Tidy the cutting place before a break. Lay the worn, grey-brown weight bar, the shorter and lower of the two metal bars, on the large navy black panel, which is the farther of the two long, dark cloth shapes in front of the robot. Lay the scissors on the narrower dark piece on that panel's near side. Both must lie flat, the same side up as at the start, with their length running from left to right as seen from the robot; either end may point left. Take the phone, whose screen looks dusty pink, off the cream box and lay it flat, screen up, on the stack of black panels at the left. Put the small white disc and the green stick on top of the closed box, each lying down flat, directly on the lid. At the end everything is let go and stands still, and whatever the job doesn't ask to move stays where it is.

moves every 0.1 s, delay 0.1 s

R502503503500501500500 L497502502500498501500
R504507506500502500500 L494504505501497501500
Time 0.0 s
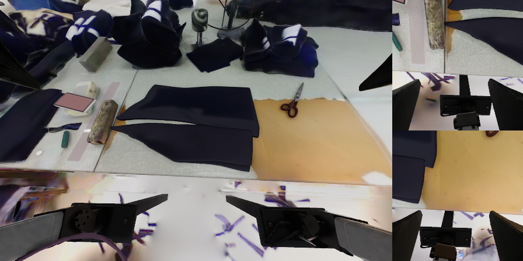C563 R587537293499588547600501501087 L410537294498589545600501501087

R508513514501504500500 L487509511502493502500
R511518520501506500500 L481512515502490503500
R517527526501510500500 L472519519502485505500
R522534531501512500500 L466523524503481507500
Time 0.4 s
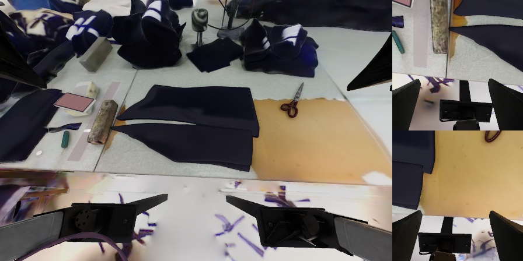C563 R589543299500587549600501499087 L406541300492588548600504509087

R526539534500515500500 L461529526502477507500
R528542536500516500500 L458531526502475508500
R529543537500517500500 L456531526502474508500
R530543536500517500500 L455530525502474508500
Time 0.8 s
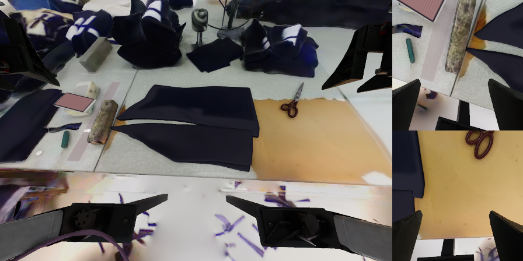C563 R597557313507586550599500486087 L394551310475584548594510532087

R530542536500517500500 L455530525503474509500
R530542536501517500500 L455530525503473509500
R530543536501517500500 L455531525503473509500
R530544535501518500500 L454531525503473509500
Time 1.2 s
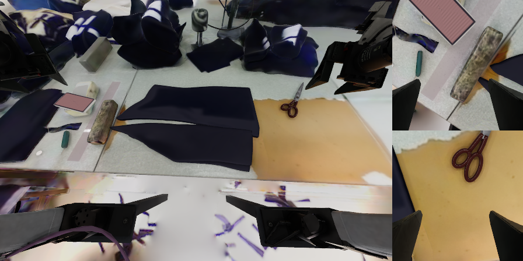C563 R604569325513585550597500474087 L382560320459580544584515552087

R530544536500518499500 L453532525503473509500
R531542537501518499500 L452532526503473509500
R532535540503517499500 L453529529504477508500
R533527542506517498500 L454524532506480508500
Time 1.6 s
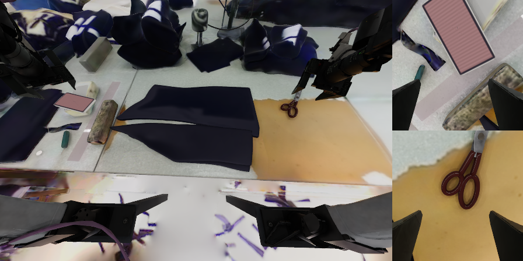C563 R612590338521587544591499459087 L367577330442576529565521573087

R530517538506515497500 L461517529506487507500
R526513532505514497500 L468515526505492506500
R521507525505511498500 L477507519504495504500
R519502521506509498500 L482501515504497503500
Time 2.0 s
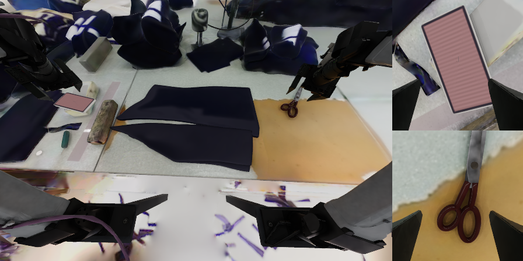C563 R618598346526586543586499450087 L359586336437573525557522579087

R515496515505507498500 L487494511504498503500
R513493512505505498500 L489490510504498503500
R511491510504504498500 L491489508504499503500
R510492509504504498500 L492490508503499503500
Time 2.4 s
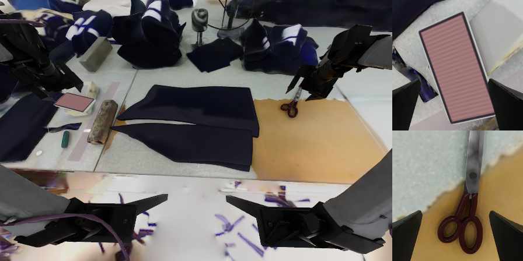C563 R619600348528586543584500446087 L357588338436573525556522580087

R510492509504504498500 L492492506503499503500
R510493508503504498500 L493492506503498503500
R508494506503503498500 L494493504502499502500
R505497503 L495495503
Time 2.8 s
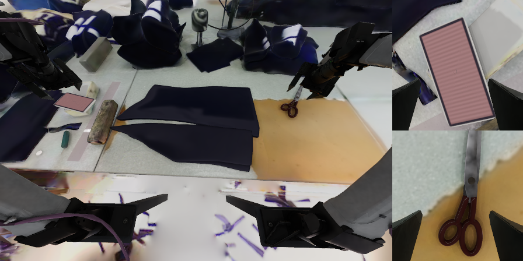C563 R621598350530584545583500444087 L356586339435571526555521581087

R502499501 L497498502
hold
hold
hold
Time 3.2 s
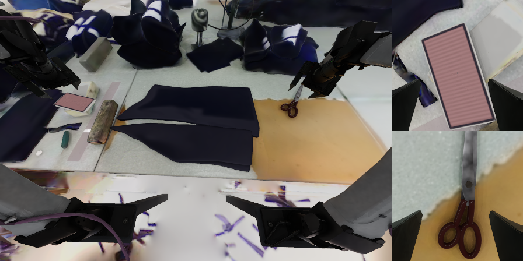C563 R622598350531584545582500443087 L355586340434571526555521581087

hold
hold
R502504500500500500461 L499502501
R505507499500500500461 L497505502
R510517496499501501478 L494511505500502500500
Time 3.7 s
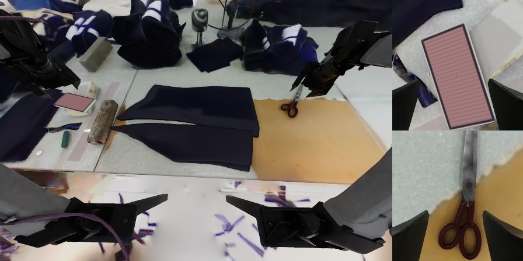C563 R623598351532583546582500443049 L354586340434570527555520581087

R514527492 L491517506
R511531490496500502500 L493519503498503499500
R504532488495499502500 L496519501497503499500
R497528491496498502500 L500516500498503498500
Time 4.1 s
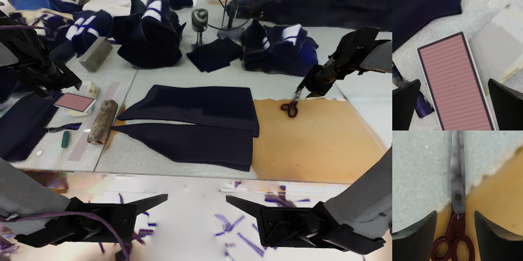C563 R629603351534582546580501440048 L351590342433569527555521581087

R494524492496497502500 L502517498498502498500
R494522492496497502500 L503519496498502498500
R494522492496497502500 L504521493497502497500
R494519492496497502500 L505522490495502497500
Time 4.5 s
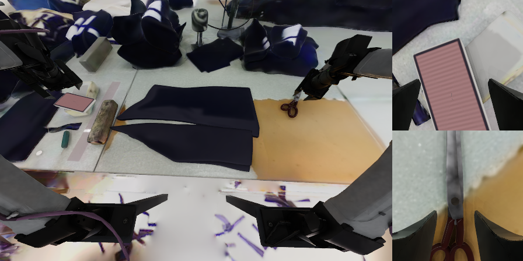C563 R629606351534582547580501440048 L350591344433568529555519581087

R493516492496497502500 L505519491496502497500
R494514493496497502500 L505516492496502497500
R494513493496497502500 L506516492496502497500
R494513493496497502500 L505515492496502497500
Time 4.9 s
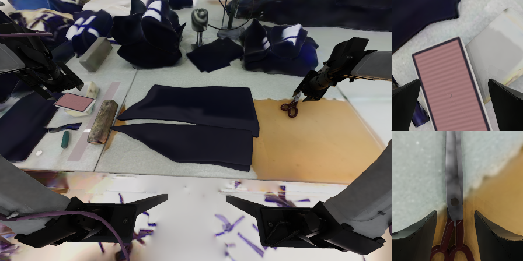C563 R629607351534582546580501440048 L350592343433568529555519581087

R494511493497497502500 L505515492496502497500
R494510494497497502500 L504511494497501497500
R496506496498498501500 L503506497
R498502499 L502503498
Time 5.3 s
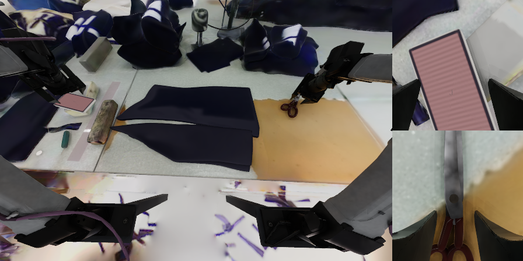C563 R628610349532583545581500441048 L351595342434570528556520580087

R498501499 L502503498
L501502499
hold
hold
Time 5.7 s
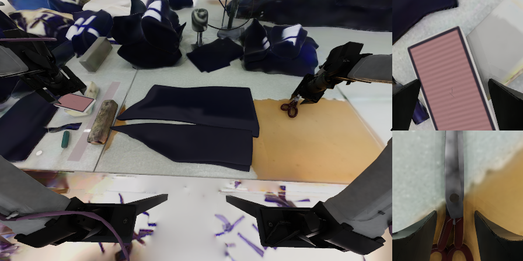C563 R627610349532584544581500442048 L351596341435571528557521580087

hold
hold
R499500500500500500460 L500500497500497500500
R500500500500500500460 L500501494500495500500
R500500499500500500470 L499501491501491500500
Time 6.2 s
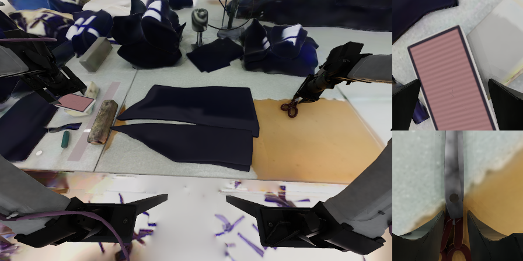C563 R627610349532584545581500442026 L352596341435571528556520580087

R501500499500500500477 L497501489501489501500
R500500499500500500477 L498501488502487500500
R500500499500500500477 L498501488502487500500
L498501489503486500500
